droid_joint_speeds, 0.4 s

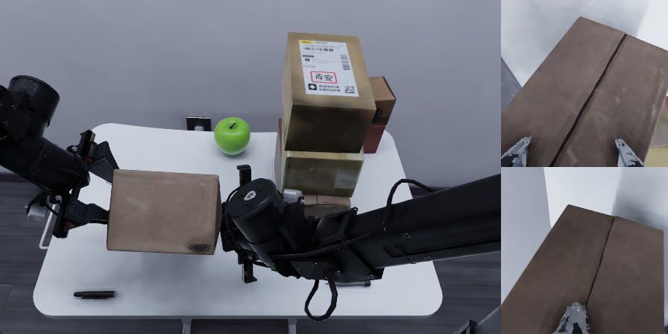R joints 64 89 38 15 25 125, 244 22 159, 69 46 -56, -62 -3 -78, 0. L joints -6 80 53 -51 32 -95, 253 183 174, 8 -56 -82, 99 -3 11, 55. Camera -120 -4 698, 65 -3 -76, -2 -100 2

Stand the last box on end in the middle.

[-0.17, -0.40, -0.36, -0.08, -0.16, -0.04, 1.00, -0.35, 0.55, 0.43, -0.29, 0.09, -0.43, 0.38]
